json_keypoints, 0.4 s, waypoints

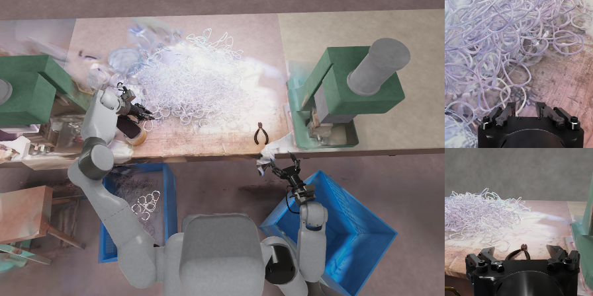R 415 -310 144, 92 29 -25, 29 -96 -2, 88. L 684 313 55, 22 -41 -88, -88 -48 0, 31. Camera 79 -38 1154, 35 -1 -94, -3 -100 0
{"right": {"points": [304.3, -344.0, 174.2, 399.4, -258.1, 144.5, 430.9, -361.1, 142.8]}, "left": {"points": [656.8, 362.6, 161.1, 661.1, 301.2, 55.0, 706.3, 325.6, 55.1]}}

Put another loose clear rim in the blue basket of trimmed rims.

{"left": {"points": [666.3, 339.6, 122.3, 670.2, 277.8, 16.2, 716.3, 302.5, 16.4]}}
